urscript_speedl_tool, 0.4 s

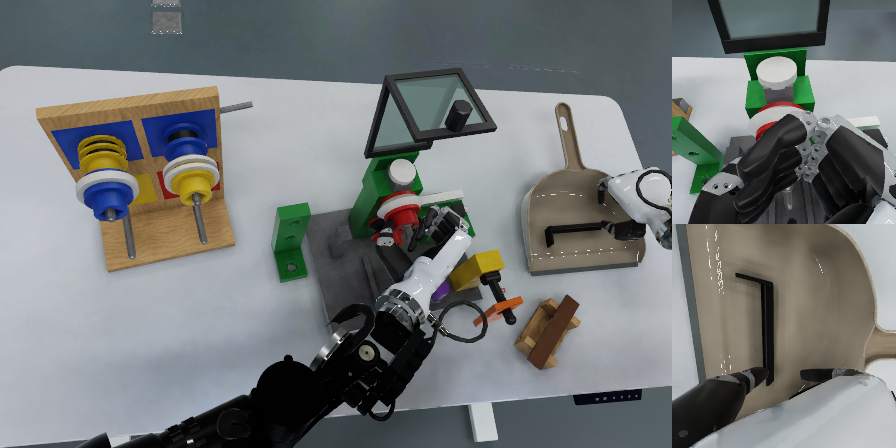R 600 695 370, -7 97 24, -16 -25 95, 28, tips -33 99 196, -38 152 215, -44 110 161, -64 116 153, -85 122 146. L 209 608 281, -19 59 78, 98 5 19, 34, tips 40 105 193, 43 173 206, 46 120 151, 68 124 144, 89 128 137. Camera 762, 16 90 40, 98 -18 0

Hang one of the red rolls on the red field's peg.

speedl(in_tool([0.000, 0.000, 0.000, 0.00, 0.00, 0.00]), a=5) # right
rq_move(168) # right
set_thumb([0.000, 0.000, 0.000]) # right
set_index([0.000, 0.000, 0.000]) # right
set_middle([0.000, 0.000, 0.000]) # right
set_ring([0.000, 0.000, 0.000]) # right
set_little([0.000, 0.000, 0.000]) # right
speedl(in_tool([-0.008, 0.000, -0.009, 0.00, -0.01, 0.01]), a=5) # left
rq_move(203) # left
set_thumb([0.000, 0.000, 0.000]) # left
set_index([0.000, 0.000, 0.000]) # left
set_middle([0.000, 0.000, 0.000]) # left
set_ring([0.000, 0.000, 0.000]) # left
set_little([0.000, 0.000, 0.000]) # left
